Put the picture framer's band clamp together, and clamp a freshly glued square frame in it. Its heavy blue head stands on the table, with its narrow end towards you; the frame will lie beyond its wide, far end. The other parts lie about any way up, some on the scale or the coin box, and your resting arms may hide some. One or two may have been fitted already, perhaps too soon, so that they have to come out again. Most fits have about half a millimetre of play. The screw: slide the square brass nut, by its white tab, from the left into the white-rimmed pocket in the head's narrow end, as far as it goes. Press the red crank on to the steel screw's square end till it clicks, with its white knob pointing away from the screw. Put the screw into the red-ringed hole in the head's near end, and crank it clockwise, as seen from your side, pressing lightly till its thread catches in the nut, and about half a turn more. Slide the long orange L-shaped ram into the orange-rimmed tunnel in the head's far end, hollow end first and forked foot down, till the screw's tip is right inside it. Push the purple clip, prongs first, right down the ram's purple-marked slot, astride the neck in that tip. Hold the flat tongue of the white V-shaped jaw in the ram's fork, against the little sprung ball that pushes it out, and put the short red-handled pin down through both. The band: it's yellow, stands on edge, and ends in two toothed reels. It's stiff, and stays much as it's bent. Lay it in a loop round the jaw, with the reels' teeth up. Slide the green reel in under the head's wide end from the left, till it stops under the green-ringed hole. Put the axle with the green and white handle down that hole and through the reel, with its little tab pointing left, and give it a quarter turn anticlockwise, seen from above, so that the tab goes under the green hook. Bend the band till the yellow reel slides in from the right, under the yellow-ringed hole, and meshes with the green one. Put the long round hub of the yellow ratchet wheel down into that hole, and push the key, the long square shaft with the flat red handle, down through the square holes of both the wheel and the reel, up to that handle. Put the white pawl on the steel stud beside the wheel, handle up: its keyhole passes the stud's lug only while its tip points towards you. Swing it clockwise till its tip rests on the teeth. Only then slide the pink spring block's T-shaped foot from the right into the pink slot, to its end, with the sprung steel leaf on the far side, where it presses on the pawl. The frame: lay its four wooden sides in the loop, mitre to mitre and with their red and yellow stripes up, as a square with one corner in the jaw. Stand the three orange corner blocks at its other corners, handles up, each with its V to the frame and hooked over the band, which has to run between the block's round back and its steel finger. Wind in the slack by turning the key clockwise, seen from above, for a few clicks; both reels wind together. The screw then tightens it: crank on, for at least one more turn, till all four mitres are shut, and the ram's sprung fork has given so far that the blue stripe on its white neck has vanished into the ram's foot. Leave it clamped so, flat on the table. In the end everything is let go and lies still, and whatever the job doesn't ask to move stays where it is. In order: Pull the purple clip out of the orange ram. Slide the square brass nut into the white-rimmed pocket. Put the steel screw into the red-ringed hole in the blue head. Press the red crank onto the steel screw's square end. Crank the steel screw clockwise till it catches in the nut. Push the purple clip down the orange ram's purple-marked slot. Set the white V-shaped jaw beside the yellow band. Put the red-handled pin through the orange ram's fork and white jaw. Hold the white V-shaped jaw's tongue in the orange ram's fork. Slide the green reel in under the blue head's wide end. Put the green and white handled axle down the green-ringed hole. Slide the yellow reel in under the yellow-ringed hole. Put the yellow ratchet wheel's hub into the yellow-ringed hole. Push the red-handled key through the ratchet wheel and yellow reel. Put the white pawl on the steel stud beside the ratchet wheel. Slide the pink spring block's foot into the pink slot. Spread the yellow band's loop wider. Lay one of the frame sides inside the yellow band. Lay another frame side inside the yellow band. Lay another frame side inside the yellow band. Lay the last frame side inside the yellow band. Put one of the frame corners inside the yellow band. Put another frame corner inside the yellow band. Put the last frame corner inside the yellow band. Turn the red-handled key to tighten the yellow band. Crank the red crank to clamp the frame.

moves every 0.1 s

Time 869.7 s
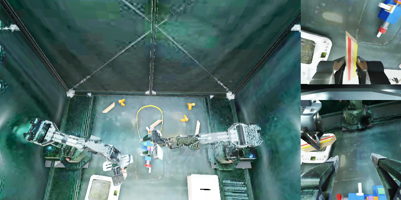C564 R492755306406535495501516599051 L472766277522594474596484524017

R518509532501506505500 L519494529500495500490
R521510538501507506500 L522494537501493500490
R515509531500506503500 L517494528501494500490
R517513529501507502500 L516495526500494500490
